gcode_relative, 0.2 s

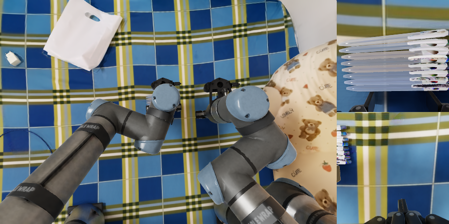R 394 -219 103, 0 -1 -100, 0 -100 1, 0. L 436 -49 8, 0 1 -100, -2 -100 -1, 72. Camera 355 -28 734, 10 -6 -99, -9 -100 5

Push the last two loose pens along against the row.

T1 G91 G1 X0.0 Y0.0 Z0.0 A0.0 B0.0 C0.0 S0.1
T2 G91 G1 X2.4 Y-0.1 Z-0.6 A0.0 B0.0 C0.0 S72.0
